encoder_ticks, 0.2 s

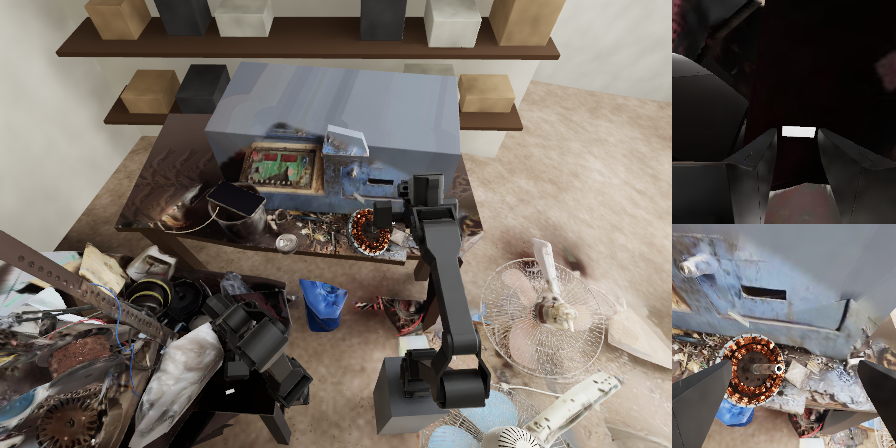R joints 0 69 73 -44 0 0, 348 -151 279, 77 0 -64, 0 -100 -1, 86. L joints 45 89 24 -15 -10 133, 130 325 -57, -1 24 -97, -100 -6 -1, 28. Camera -174 36 981, 57 -1 -82, -6 -100 -3
2043,2832,2880,1546,2044,2048,86,2563,3065,2323,1879,1930,3560,28

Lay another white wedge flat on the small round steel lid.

2043,2832,2880,1546,2044,2048,86,2564,3065,2323,1878,1929,3560,23
